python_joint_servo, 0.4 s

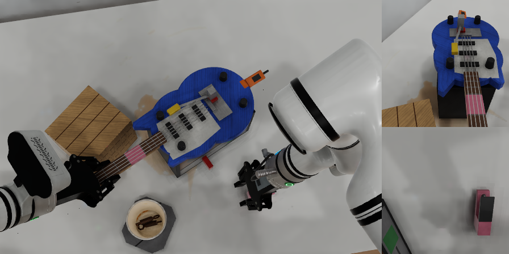R joints 105 103 -67 98 104 44 2, 247 -118 65, -1 34 -94, -100 -3 -1, 30. L joints -33 -61 148 103 -106 -22 48, 318 112 158, 25 -62 -75, -93 -37 0, 23. Camera 109 15 1037, 28 -6 -96, -22 -97 0
right.servo_j([1.828, 1.794, -1.172, 1.710, 1.817, 0.767, 0.026])
right.gripper.move(0.030)
left.servo_j([-0.574, -1.062, 2.576, 1.797, -1.846, -0.377, 0.840])
left.gripper.move(0.023)

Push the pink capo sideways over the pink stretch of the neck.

right.servo_j([1.642, 1.852, -1.199, 1.540, 1.825, 0.753, -0.001])
right.gripper.move(0.031)
left.gripper.move(0.000)
